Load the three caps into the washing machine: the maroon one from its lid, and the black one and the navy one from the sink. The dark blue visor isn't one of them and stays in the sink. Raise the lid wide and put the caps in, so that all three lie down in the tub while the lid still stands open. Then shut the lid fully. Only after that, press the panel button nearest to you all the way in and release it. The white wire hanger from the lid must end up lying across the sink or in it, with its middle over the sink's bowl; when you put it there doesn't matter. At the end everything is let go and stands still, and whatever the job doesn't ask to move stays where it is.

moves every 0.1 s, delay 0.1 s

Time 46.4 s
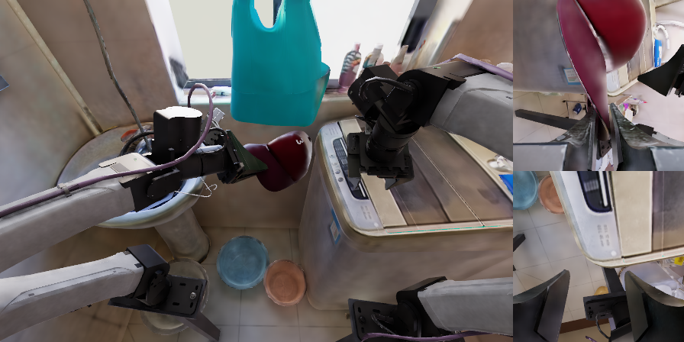C546 R564597326523591533597482481060 L499592338575537555555418482012

R536527490498485472500 L490510496500528506490
R537526490498486472500 L489511495499528505490
R528515495500490479500 L493509490498523503490
R523515499501492484500 L493510490498523502490
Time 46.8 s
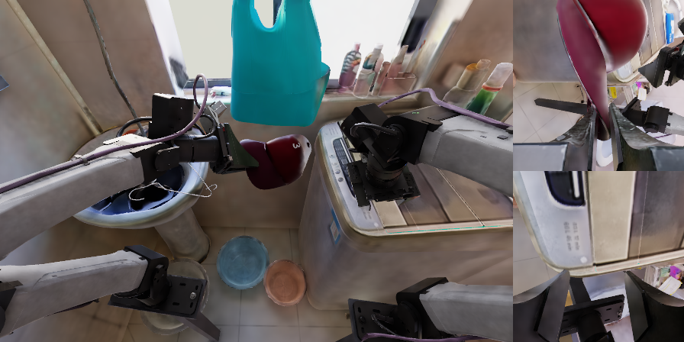C546 R572608321538587532592461496060 L495594343581541542556423470012

R521518503503495488500 L490511491498524500490
R518518501502496490500 L485516497498524499490
R515512502502498492500 L484519498498525498490
R512504505503499494500 L487518493498525497490
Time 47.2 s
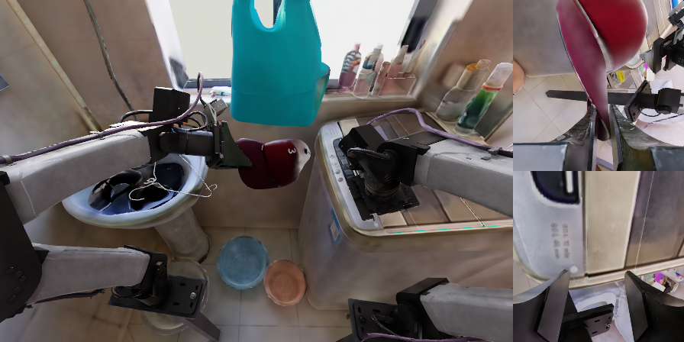C546 R575615320542584534589454503060 L490597347585543530552425458012

R512502503503500494500 L490515490498524495490
R512502500501501494500 L492511487497521494490
R511501499501501494500 L495506484495516494490
R511500499501501495500 L497504483493514493490
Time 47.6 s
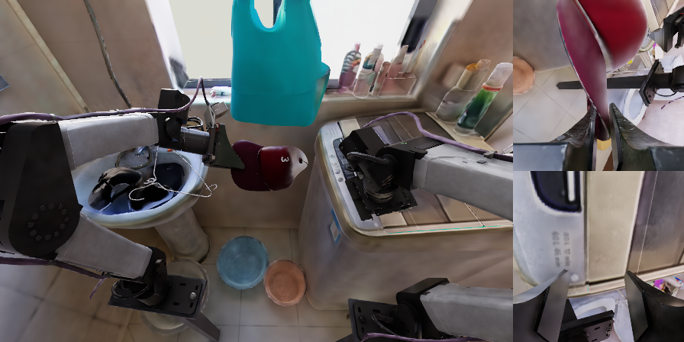C546 R576616322542583537589454503060 L487602350589543517545428446012

R512501497500501494500 L498504483492512493490
R512501497500501494500 L497505485491511492490
R511501497500501494500 L497505486490510492490
R511501497500501495500 L497504485490509492490
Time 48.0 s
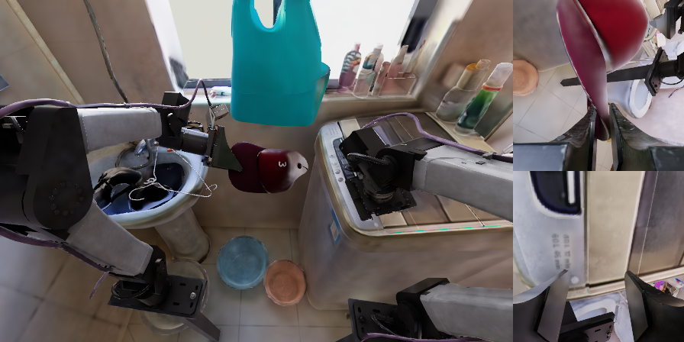C546 R576617322542583537589454503060 L485605351590541510539430440012

R512501496500501495500 L498502486490509492490
R512501496499501494500 L499500484489508492490
R511500496499501495500 L501498483488506493490
R510500497500501495500 L502496481487504493490
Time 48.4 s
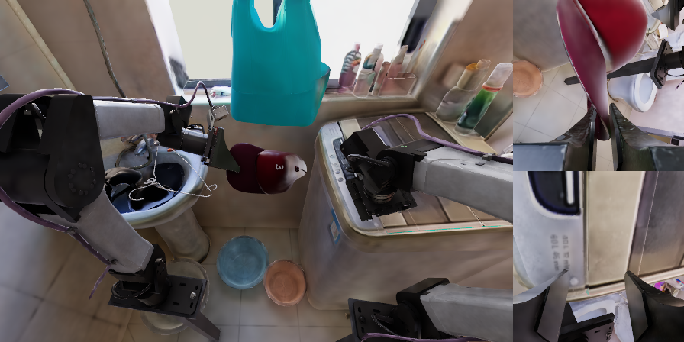C546 R576617322542582537588453503060 L484607353591541506535432435012

R510500497500501495500 L502494481486503493490
R510500497500501495500 L503494482486502493490
R509499497500501495500 L503494483486502493490
R506498498500501496500 L502495484487502493490
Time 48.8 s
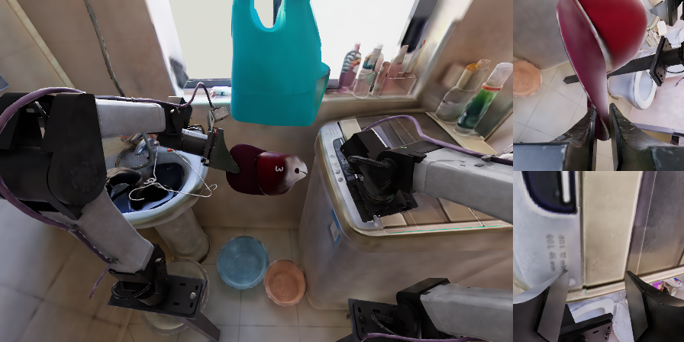C546 R577618321544582537587452503060 L484607352592540504533431435012

R503498499 L502495486488501495490
L501496488491501496490
L501496491493500498490
L500498494495500499490
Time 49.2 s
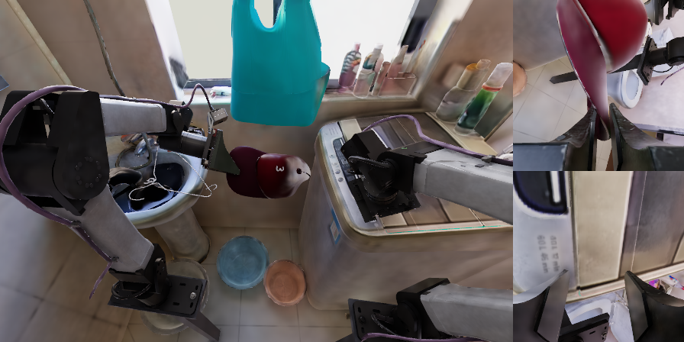C546 R579617321547580537586449501060 L485606349594535500528425441012

L500500497
hold
hold
hold
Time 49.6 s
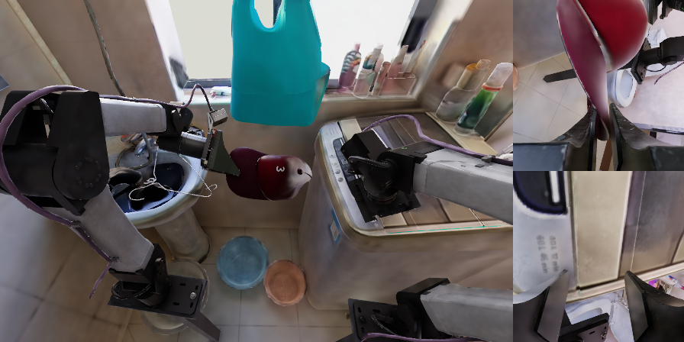C546 R579617321547580537586449501060 L485606348594535499528423443012

hold
R503501500
R506501499
R508502499
R509502498
R508502499
R507503500
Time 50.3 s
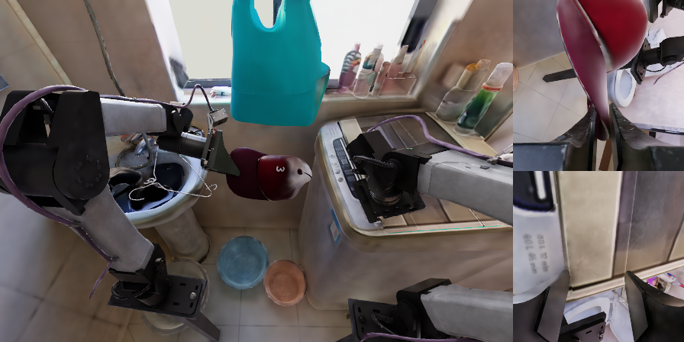C546 R581617320548580536586448500060 L485606348594535499528422443012

R506503500
R508503499
R511503499
R511503499
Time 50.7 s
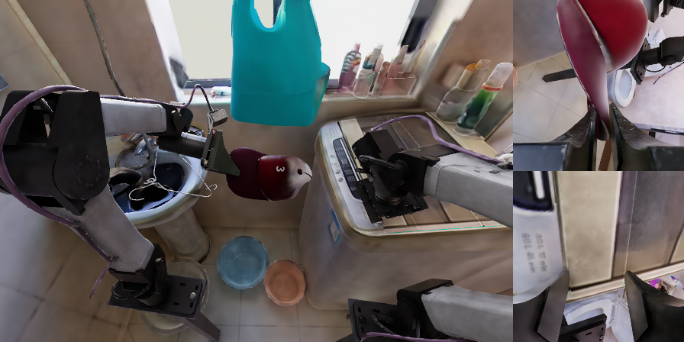C546 R582617320545581537587451501060 L485606348594535499528422443012

R510503499499499497500
R510502499499500496500
R510502498499500496500
R510502498499500496500
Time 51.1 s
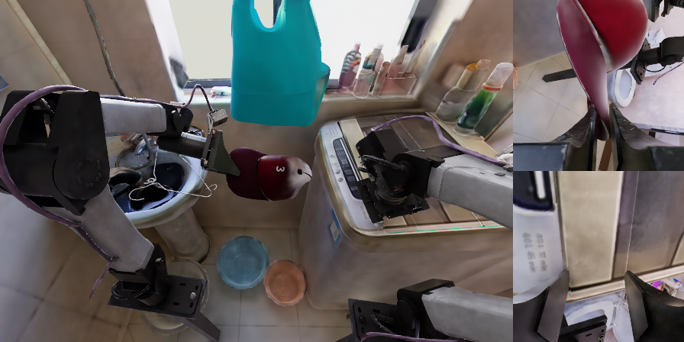C546 R582617321543582538588453502060 L485606348594535499528422444012

R510502498499500496500
R510502498498501495500
R510502498498501495500
R510502498498501495500
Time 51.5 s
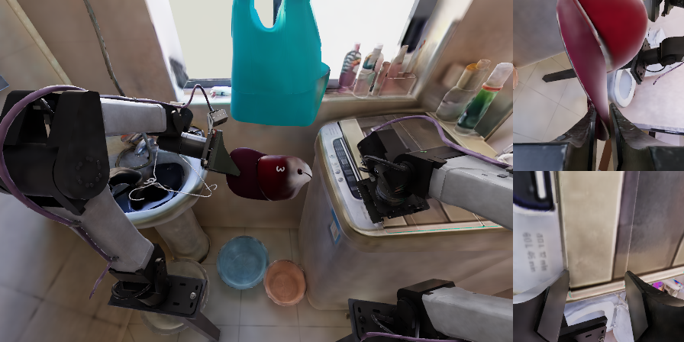C546 R582617321542582538589454502060 L485606348594535499528422444011

R510502498498501495500
R510502498498501495500
R510502498498501495500
R510502498498501495500
R510502498498501495500
R514499496497502491500
R517495494496503487500
R520492491495503483500
R524489490494504479500
R531478489495506475500
R538468487495507471500
R541451487496507478500
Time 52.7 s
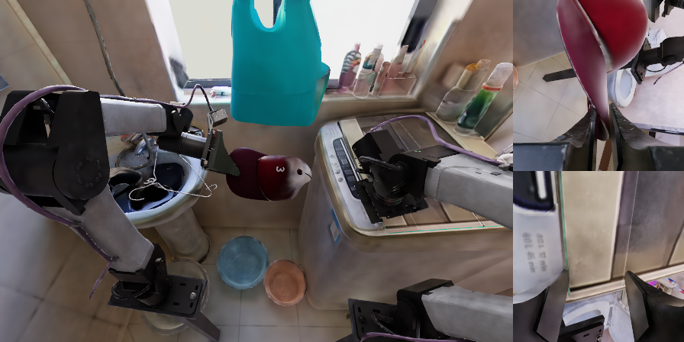C546 R582617321545581538587450503061 L485606348594535499528422444011

R542433488496507483500
R542437488496507483500
R545432489498506486500
R549430491499505489500
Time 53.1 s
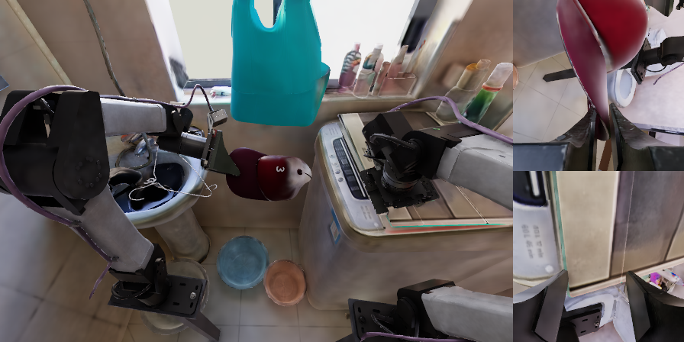C546 R582608321541584535590456501063 L485606348594535499528422444011

R548438491499505487500
R552437494500504488500
R556438496500504489507
R554446496500505487500
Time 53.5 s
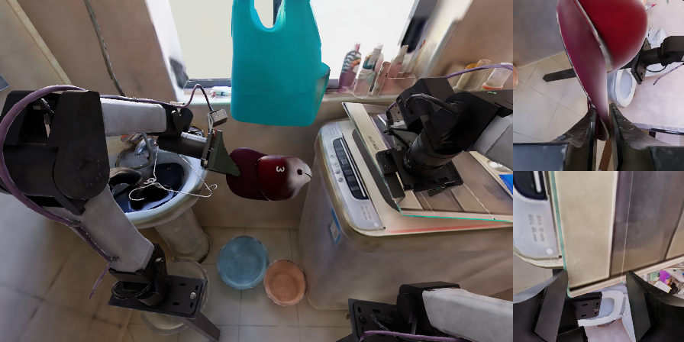C546 R584596321528590535595470500063 L485606348594535499528422444011

R557447499500504488500
R560450503499503490500
R558458503498504487500
R560457506500502488500
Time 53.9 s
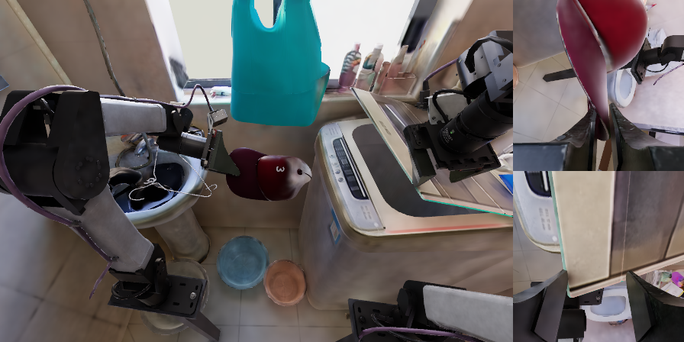C546 R589583320514592535599486498063 L485606348594535499528422444011

R562458509500501490500
R543467507500499496500
R522482505501497498500
R514495505501496495500
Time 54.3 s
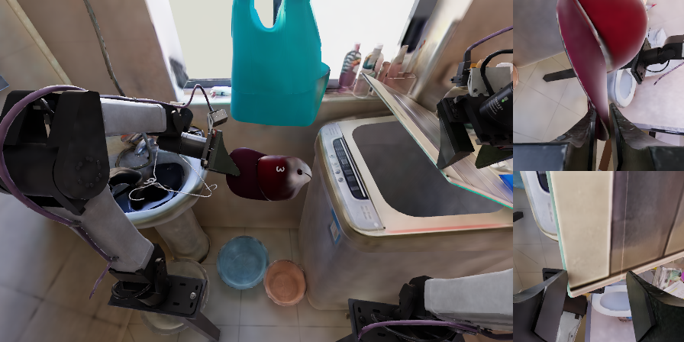C546 R594574320503594535600498497063 L485606348594535499528422444011

R499496503502497497500
R484495501502497501500
R484495501502498501500
R486495501504498493514
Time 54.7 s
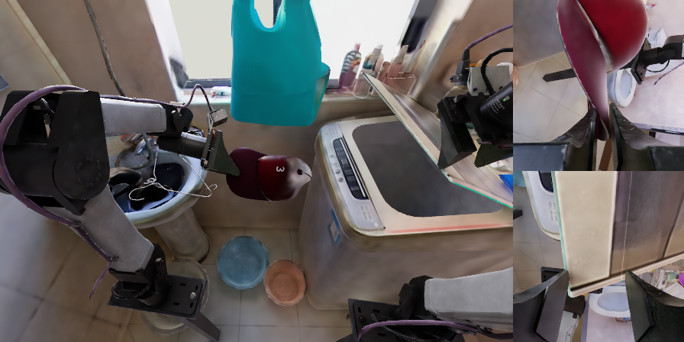C546 R593573320503594535600497500061 L485606348594535499528422444011

R487496501506499487500
R488495502508499481500
R493493506510500479492
R497492509512502477494
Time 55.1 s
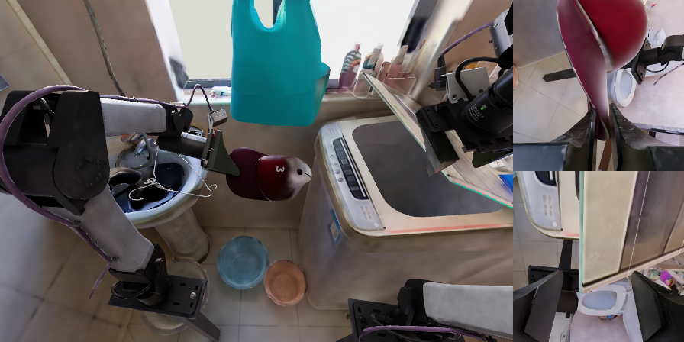C546 R589573318515592536598481507074 L485606348594535499528422444011

R499493511512503477500
R499493511513503476500
R500491511514503476500
R500490510514503476507
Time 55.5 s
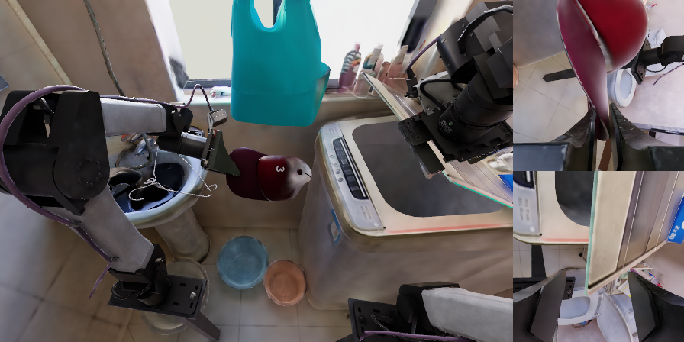C546 R586573319536584542589456511068 L485606348594535499528422444011

R499489509515503476507
R510496508513504484500
R519501507511505492500
R525503506510505498500
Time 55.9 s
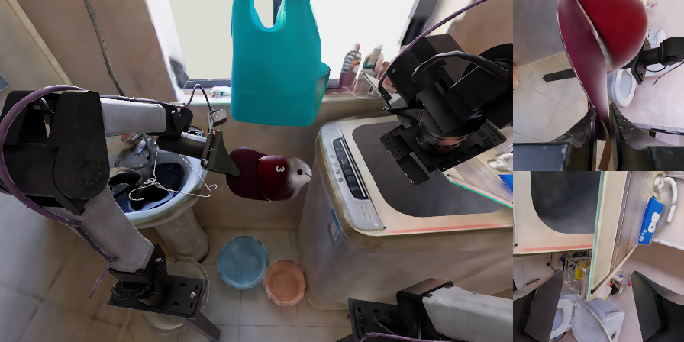C546 R587574319553570547576436509075 L485606348594535499528422444011

R519501508508501500500
R509500511507498501500
R502494513507495503493
R499489512508493505493
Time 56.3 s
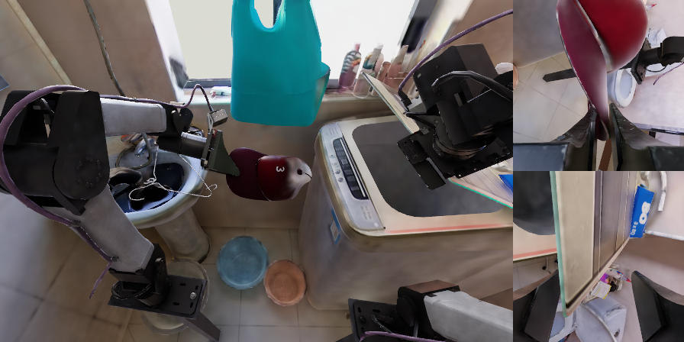C546 R595575318559566546574433502074 L485606348594535499528422444011

R498484511509492507487
R497481510510491508492
R495483511509492507494
R497481511510494503500
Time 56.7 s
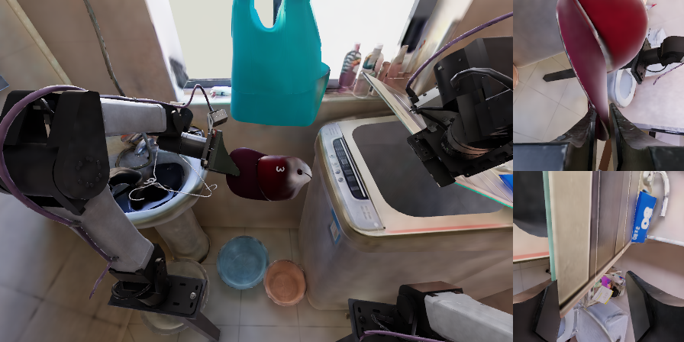C546 R596575318554568549577437504062 L485606348594535499528422444011

R497480510509495501500
R498480510510496500500
R498480510510498501500
R498480510510498501500
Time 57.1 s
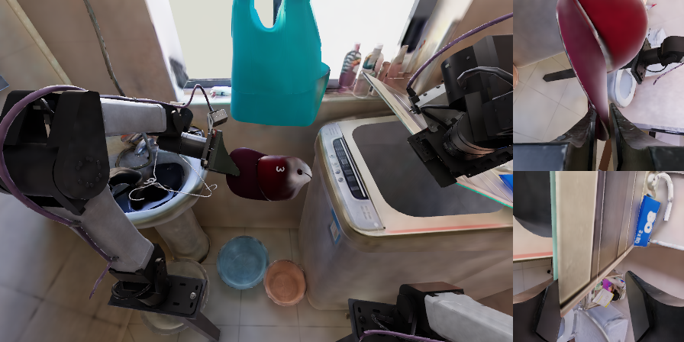C546 R596575319551569551578438506062 L485606348594535499528422444011

R499481509509499501500
R499485508508499500500
R500490507506500500500
R500495506504500500500
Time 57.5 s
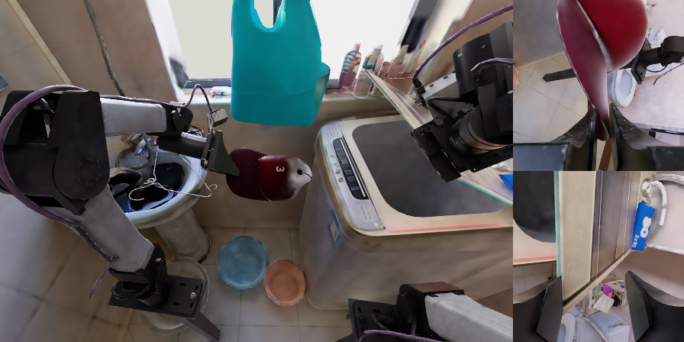C546 R595571320550567556579438504061 L485606348594535499528422444011

R500497505
R500499504
R500500502
hold
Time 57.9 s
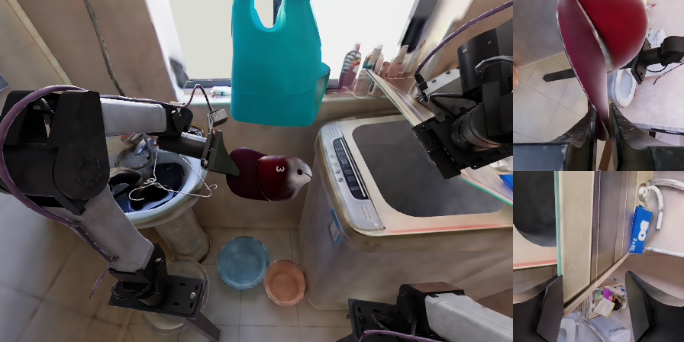C546 R595570320549565557579438503061 L485606348594535499528422444011

hold
hold
hold
hold
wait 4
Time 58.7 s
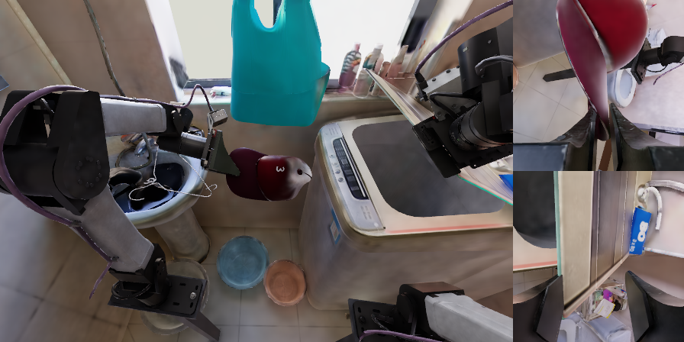C546 R595570321550565558578438502061 L485606348594535499528422444011

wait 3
R508491499502499502500
R515481498506497503500
R524470498509496504500
R529464497511496503500
R520473497508495501500
